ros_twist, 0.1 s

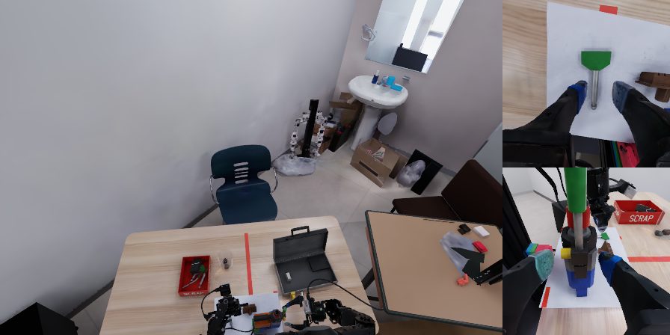R 165 -118 144, 0 99 -14, 100 0 0, 49. L 224 107 45, 18 3 -98, 16 -99 0, 28. Camera -103 26 1256, 70 -5 -71, -8 -100 -1

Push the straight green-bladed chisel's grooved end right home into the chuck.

right_twist: {linear: {x: 0.000, y: 0.000, z: 0.000}, angular: {x: 0.00, y: 0.00, z: 0.00}}
right_gripper: {position: 0.050}
left_twist: {linear: {x: -0.009, y: 0.006, z: -0.024}, angular: {x: -0.02, y: 0.04, z: 0.00}}
left_gripper: {position: 0.030}
